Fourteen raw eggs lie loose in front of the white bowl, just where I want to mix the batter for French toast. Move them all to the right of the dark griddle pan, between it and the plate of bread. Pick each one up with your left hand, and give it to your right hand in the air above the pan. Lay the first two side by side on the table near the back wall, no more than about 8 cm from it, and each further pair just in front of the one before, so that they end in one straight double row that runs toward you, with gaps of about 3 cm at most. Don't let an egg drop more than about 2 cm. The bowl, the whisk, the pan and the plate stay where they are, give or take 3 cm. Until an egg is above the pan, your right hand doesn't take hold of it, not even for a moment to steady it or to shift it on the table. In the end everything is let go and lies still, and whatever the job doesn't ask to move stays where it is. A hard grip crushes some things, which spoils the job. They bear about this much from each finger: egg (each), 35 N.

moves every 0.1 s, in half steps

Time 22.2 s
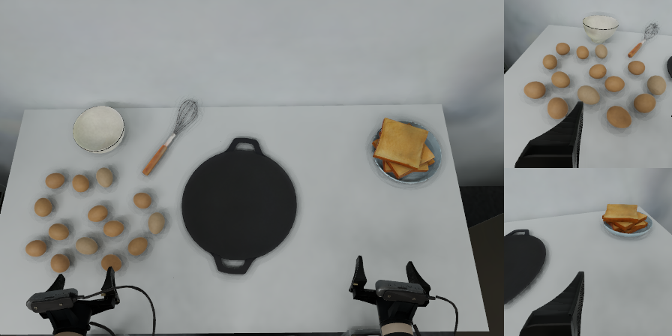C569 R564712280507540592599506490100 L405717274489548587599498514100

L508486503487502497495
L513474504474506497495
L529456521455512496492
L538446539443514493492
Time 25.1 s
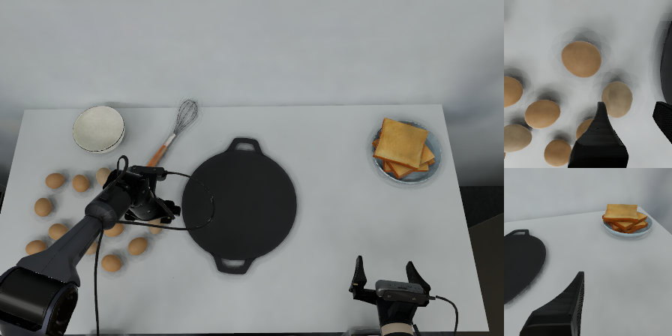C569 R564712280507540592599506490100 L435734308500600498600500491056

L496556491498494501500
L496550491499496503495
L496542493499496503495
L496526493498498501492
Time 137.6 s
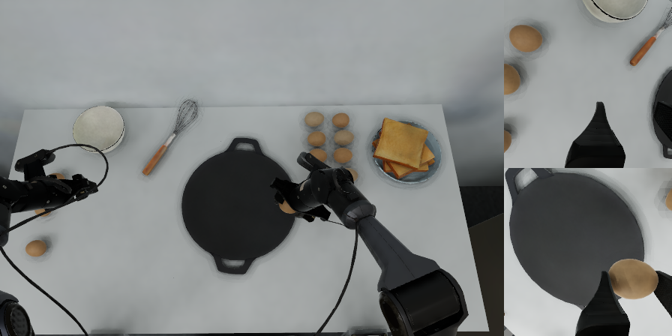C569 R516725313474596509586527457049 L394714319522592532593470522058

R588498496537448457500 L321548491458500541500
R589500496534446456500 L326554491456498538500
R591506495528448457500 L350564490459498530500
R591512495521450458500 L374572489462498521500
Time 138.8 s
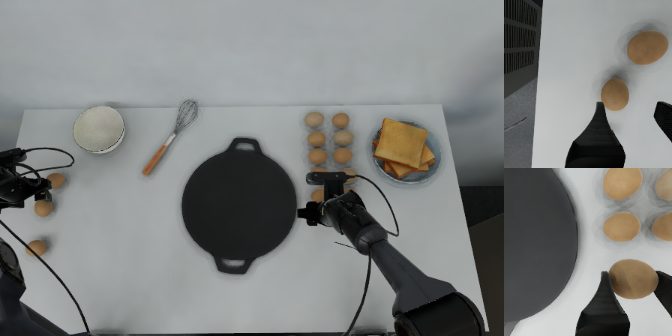C569 R537731310501597522600499500049 L361731318500600501597499523058

R500502504 L494510496
L496508497
L498506496
L500504496
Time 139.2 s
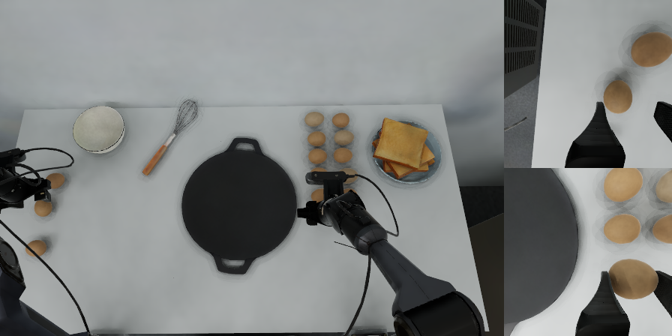C569 R537731310501597523600499501049 L360732318500600501597500524058

L501502497
hold
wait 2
R501516497488502499500 L502520495
R502532495476502501500 L503538492498498501500
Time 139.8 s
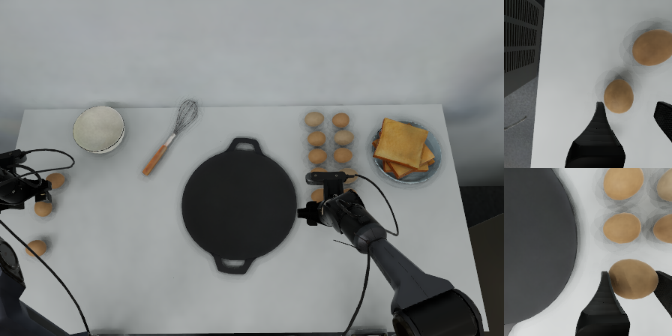C569 R537732310501598522600499501049 L360732318500600501597500525058

R500548496479502502500 L502552495
R494552496486502503500 L501556497
R493544499495502503500 L501546502502498499495
R494536501 L500536504502500499495
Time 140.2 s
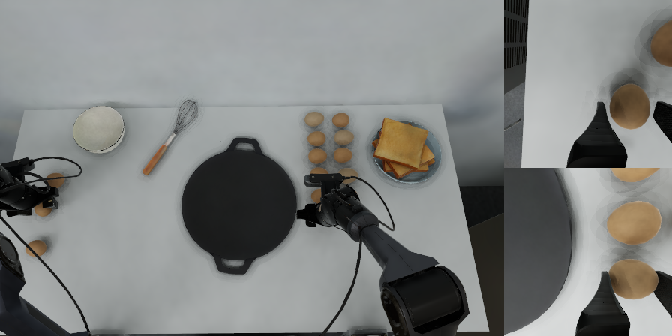C569 R538740310502599512600498501049 L360741316500600500597500526057

R496520500502502504514 L501520506503500501492
R496510500501502502509 L500508504503500501492
R497502499 L502502504502500499492
L502500504500500500492
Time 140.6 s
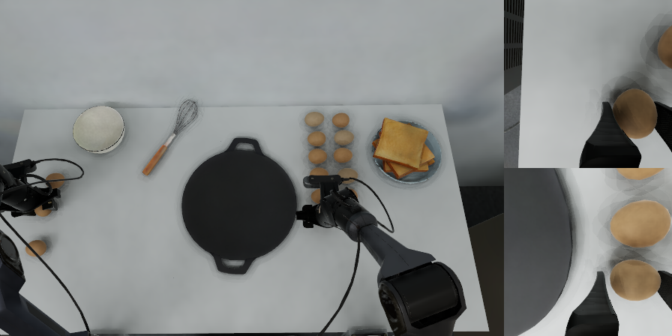C569 R537743310501599513600499502059 L360744316499600500597501526045

L502498504500500500492
L502498504500500500492
L502498504502500499492
L502498504502500499495
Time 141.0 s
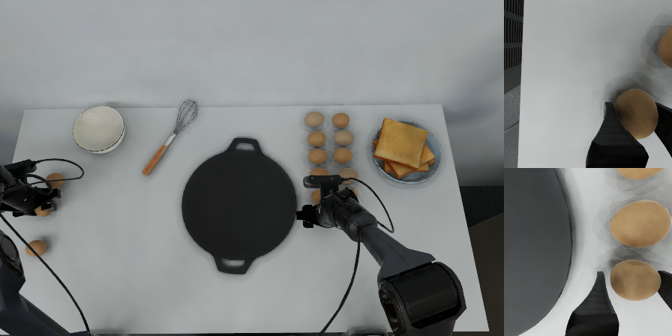C569 R537743310501599513600499502059 L360744316499600500596500526041

L502498504500500500495
R499468498 L502466504500502500506
R499436498 L501434502
R476402505507512514500 L546408502512506496500
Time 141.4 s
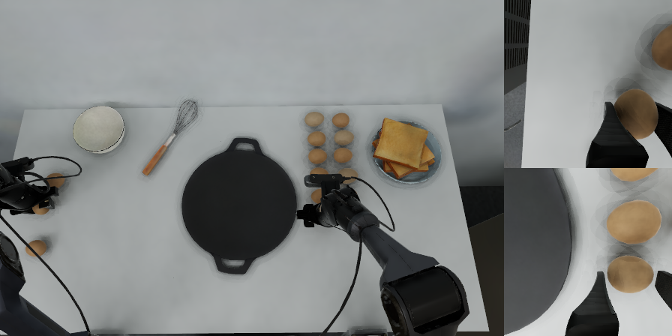C569 R538738309501599512600499500059 L360740317499600501597500526040

R453384514515522526500 L592396501521510494500
R433394518513538538500 L642416503529510481500
R420410520504548545500 L672442504531508469500
R417426517490554547500 L684462506533502459500
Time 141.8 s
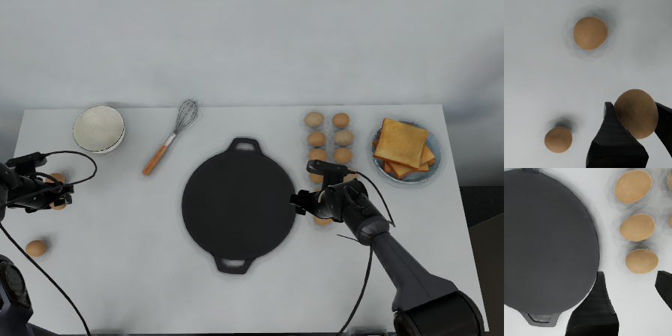C569 R530725312489598518598514483059 L378727316507599512597490522040

R416434515484556548500 L683470509533498454500
R415440513478554549500 L684474511532496453500
R415450513472552547500 L682474512530494452500
R414456512465548547505 L682476512526494453500
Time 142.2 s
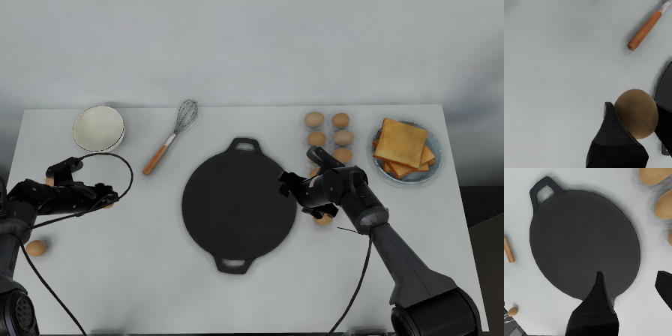C569 R515715315466593514578536448059 L412723317535589529589459520040

R414460512462546546505 L682478510522494455500
R413462510458544546505 L681480508517496458500
R411462511455542545500 L678480507513498460500
R404466510451538545500 L677480505509502464500
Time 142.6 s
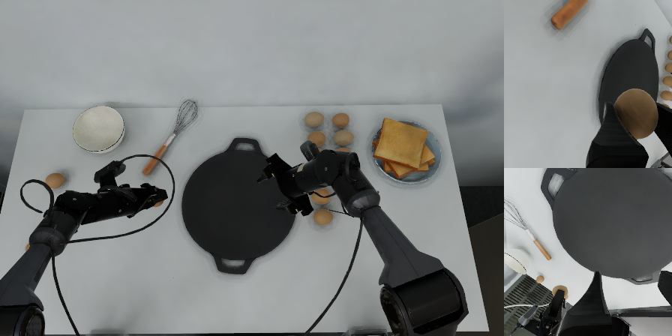C569 R504711317450586506555538426065 L439722318552578536578440517040

R400468510448534544500 L675480506505504466500
R398482506446528540500 L658486504504506471500
R395492501446522536500 L641488505504506478500
R415506496461512524500 L610484510505508484500
